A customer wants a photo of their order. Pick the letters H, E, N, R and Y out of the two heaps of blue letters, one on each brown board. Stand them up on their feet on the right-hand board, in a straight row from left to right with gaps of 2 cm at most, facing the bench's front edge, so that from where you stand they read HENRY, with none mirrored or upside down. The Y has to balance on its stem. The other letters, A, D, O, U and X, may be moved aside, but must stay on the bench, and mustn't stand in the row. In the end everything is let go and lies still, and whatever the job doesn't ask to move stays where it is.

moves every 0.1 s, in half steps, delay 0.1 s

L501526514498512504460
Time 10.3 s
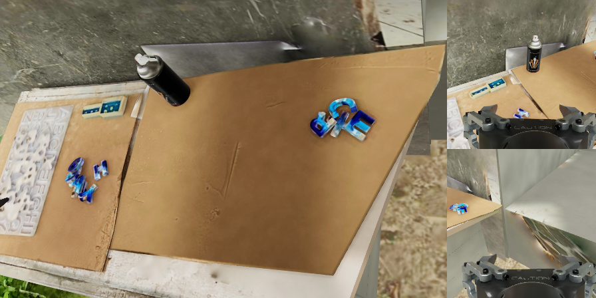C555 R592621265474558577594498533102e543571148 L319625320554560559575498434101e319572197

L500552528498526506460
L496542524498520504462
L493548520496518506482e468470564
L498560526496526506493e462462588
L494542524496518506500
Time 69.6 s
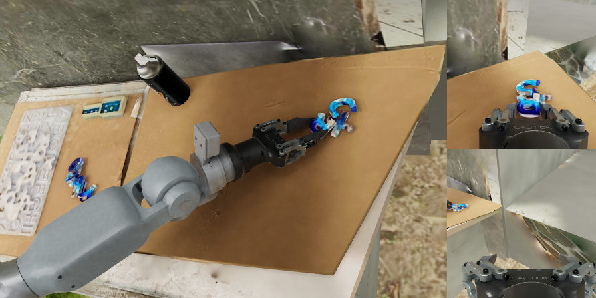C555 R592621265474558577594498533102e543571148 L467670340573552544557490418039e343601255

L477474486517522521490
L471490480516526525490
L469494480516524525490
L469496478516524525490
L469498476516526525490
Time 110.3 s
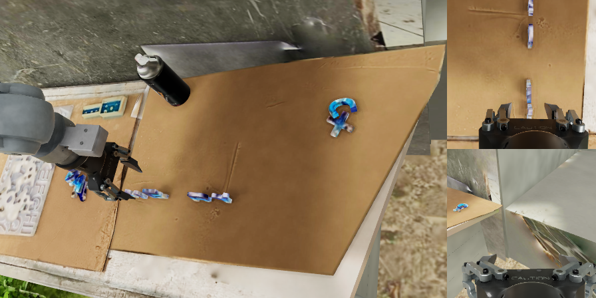C555 R592621265474558577594498533102e543571148 L374658320494600500480499402056e358497301

L422498525500500498500e438508472
L451498515e442512474
L455498517
L443498520
L424500523500498498500e438518466
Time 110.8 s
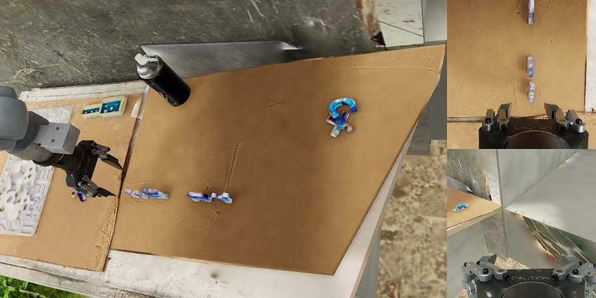C555 R592621265474558577594498533102e543571148 L360658324496600499479499402056e347498296

L449498517e438520466
L455498521
L446498525
L424500523500498500500e448524465
L449500515e446526463
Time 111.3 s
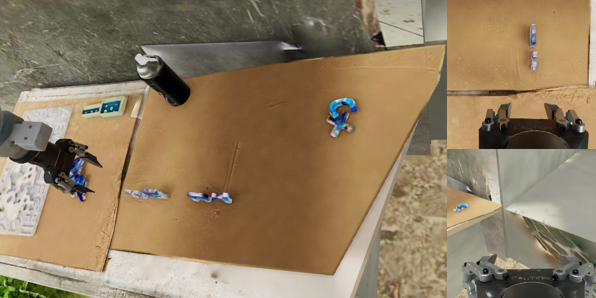C555 R592621265474558577594498533102e543571148 L345658327497600498479498402056e337502290

L455500521502498496500
L444500525
L426502521
L447502513e464526472
L457504511e462532470
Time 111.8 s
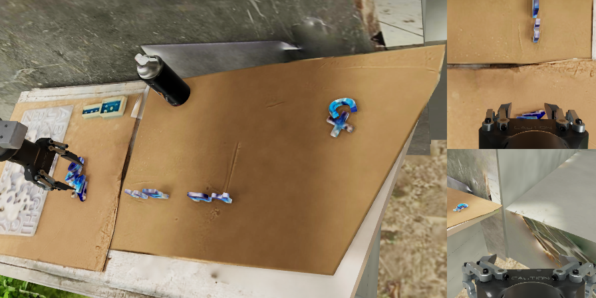C555 R592621265474558577594498533102e543571148 L332659331499600498479498402056e329507285

L465506512500498498500
L467506514
L471504512
L477504509e487516489
L482502507500500498500e485516487
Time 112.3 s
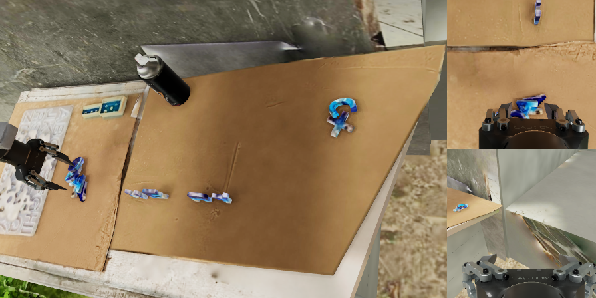C555 R592621265474558577594498533102e543571148 L324660333499600498480498402056e325512282

L484502505
L484502507
L486502505
L486502505
L488500505
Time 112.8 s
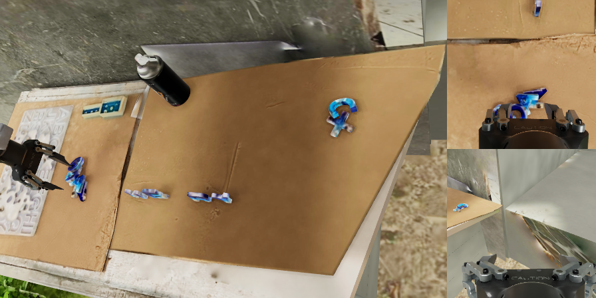C555 R592621265474558577594498533102e543571148 L320661334500600498480498402056e323515280

L492500503
hold
hold
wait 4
L508516497502504500500
L516528493502508500500
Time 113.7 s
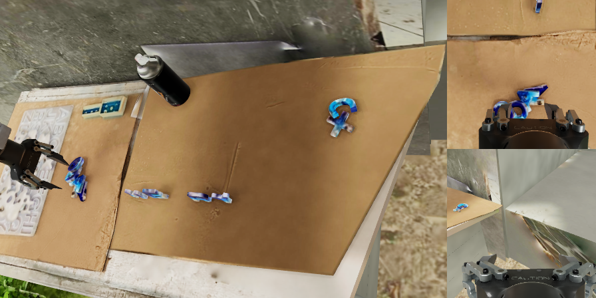C555 R592621265474558577594498533102e543571148 L319662335500600499479499402056e323515281

L519530487500508500500
L512516497
L504514500
L502518502
L500516502
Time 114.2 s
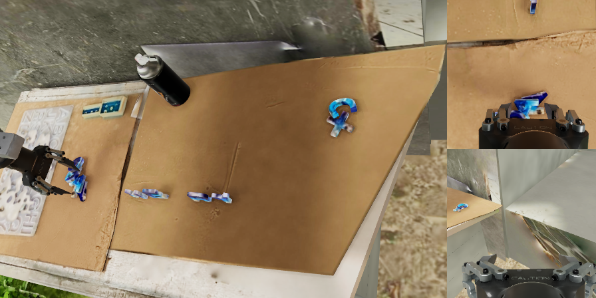C555 R592621265474558577594498533102e543571148 L322668333500600499475499403056e324518283

L502514504
L502512504
L502512504e498512500
L502512504e498512500
L498510502
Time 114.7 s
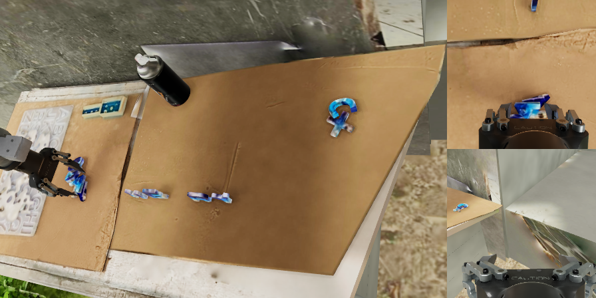C555 R592621265474558577594498533102e543571148 L322672333500600499475499403056e325520284

L498504502
hold
L502500504
hold
hold
hold
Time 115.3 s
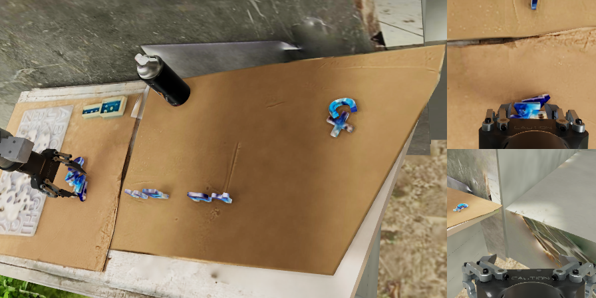C555 R592621265474558577594498533102e543571148 L322672333500600499475499403056e325522285

hold
hold
L500500500502500500479
L500500500500500500479
L500500500500500500485
L500500498500500500492
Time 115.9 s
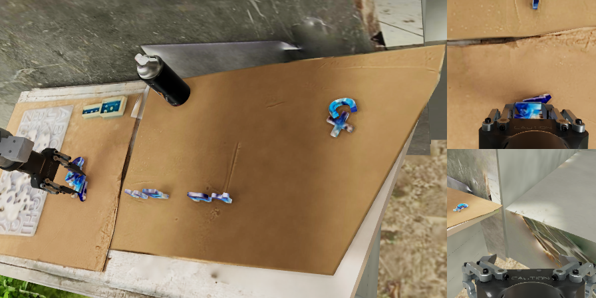C555 R592621265474558577594498533102e543571148 L322672334500600499476499403043e324521284

L500500498500500500492
L500500498500500500492
L497480488
L496460476
L520446497
L549442521498496500490
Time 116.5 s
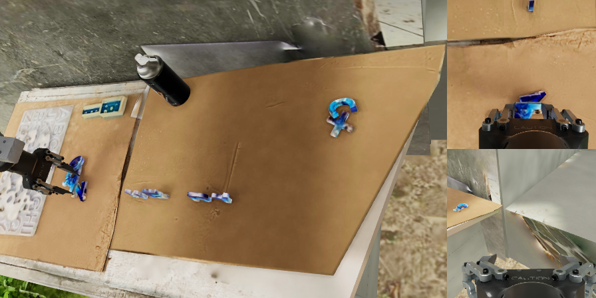C555 R592621265474558577594498533102e543571148 L321667332500600500476500403043e323518281

L561470544e513492515
L558506540500498500490e520516531
L546520531
L525510524
L509518515502498500490
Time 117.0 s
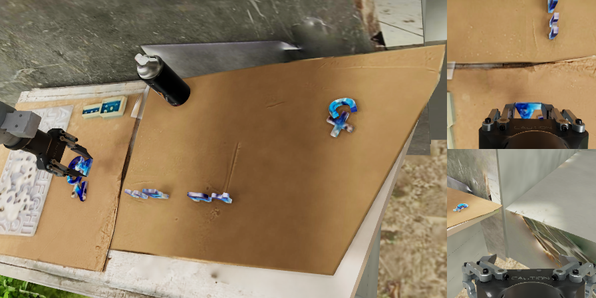C555 R592621265474558577594498533102e543571148 L335664340500600499478499403043e326518285

L502528506
L504528504
L503520508
L504516506
L502514504
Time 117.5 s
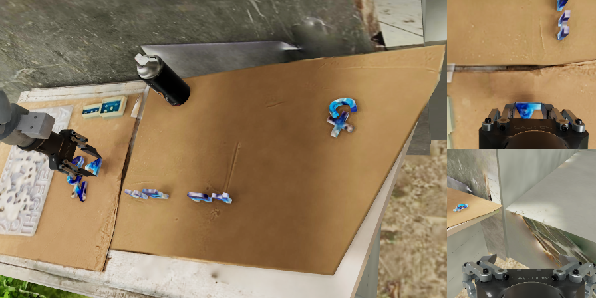C555 R592621265474558577594498533102e543571148 L336670341500600500479500402043e329521289

L504512506
L504512504
L504510506
L504510504
L502506504
